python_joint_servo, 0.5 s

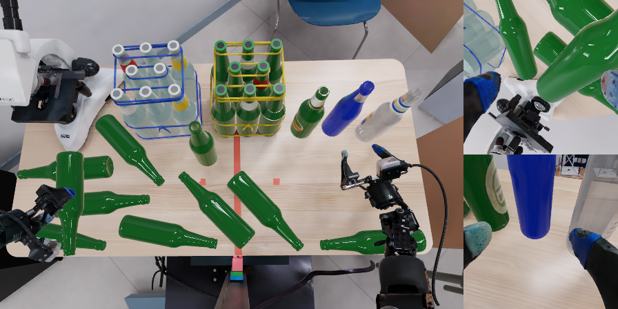R joints 6 37 -8 40 21 32 31, 350 -320 121, 93 23 -27, 24 -97 0, 77. L joints -4 -96 50 70 40 20 -41, 219 406 184, 43 -30 -85, -47 73 -50, 91. Camera 155 -4 873, 25 2 -97, -1 -100 -2
right.servo_j([0.110, 0.651, -0.135, 0.697, 0.361, 0.554, 0.545])
right.gripper.move(0.077)
left.servo_j([-0.069, -1.671, 0.880, 1.218, 0.693, 0.349, -0.719])
left.gripper.move(0.091)

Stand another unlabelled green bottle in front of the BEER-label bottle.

right.servo_j([0.110, 0.654, -0.149, 0.703, 0.379, 0.547, 0.548])
left.servo_j([-0.073, -1.580, 0.848, 0.967, 1.052, 0.679, -0.666])
left.gripper.move(0.093)
